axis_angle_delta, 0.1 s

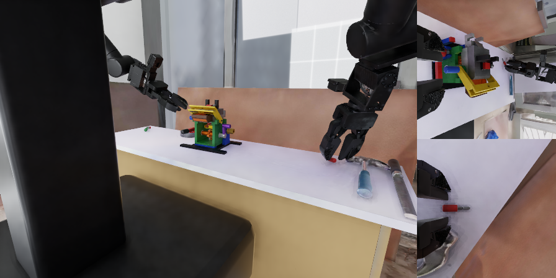R 349 -423 23, 28 23 -93, 62 -79 -1, 29. L 271 114 142, 10 -86 -50, -99 -7 -8, 29. Camera -368 -459 231, 80 55 -25, 57 -82 0

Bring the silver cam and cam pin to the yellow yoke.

right position: 0.1 0.2 -0.7; rotation: -0.16 0.98 0.16 0.1; gripper: 2.9
left position: 0.0 0.0 0.0; gripper: 2.9
